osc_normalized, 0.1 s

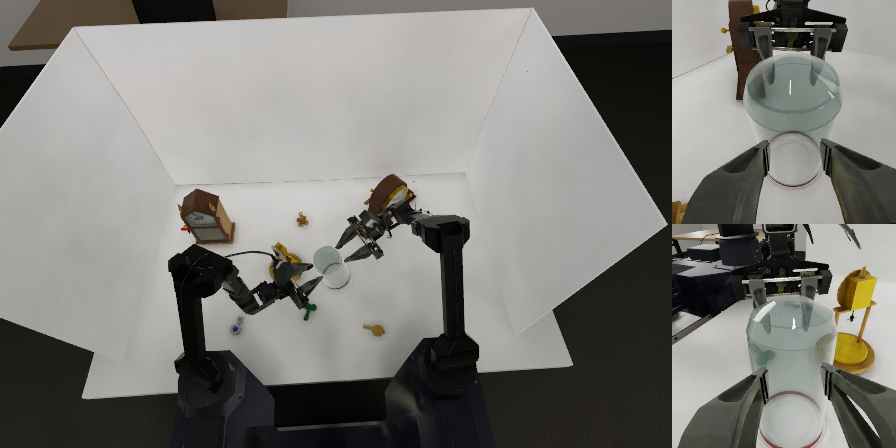R 334 -59 130, -47 85 -25, 88 48 1, 41. L 283 28 115, 50 -82 -27, -85 -52 1, 40. Camera -163 -31 1092, 53 -1 -85, -6 -100 -2

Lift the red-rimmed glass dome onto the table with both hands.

[-0.001, -0.001, 0.003, 0.000, 0.000, 0.000, -0.19, 0.002, -0.002, 0.004, 0.000, 0.000, 0.000, -0.19]
